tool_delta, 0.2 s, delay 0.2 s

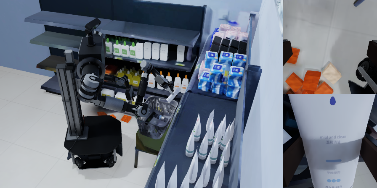R 226 1024 1496, 53 26 -81, -53 -63 -56, 47. L -92 1580 2159, 22 98 -4, -18 0 -98, 74. Base. Head -27 39. Camera 966, 0 56 83, 100 0 0

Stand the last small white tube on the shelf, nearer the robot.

R552583510484510547492 E500500
